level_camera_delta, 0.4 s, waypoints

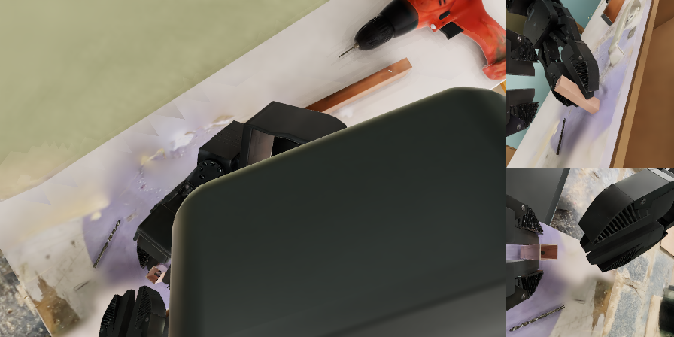R -132 791 -14, -43 71 -56, -80 -1 60, 16. L -151 714 -49, 3 42 91, -81 54 -22, 15. Camera 824, 0 99 17, 100 0 0

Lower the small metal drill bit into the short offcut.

R500500500500500500484 L485508496504466441501
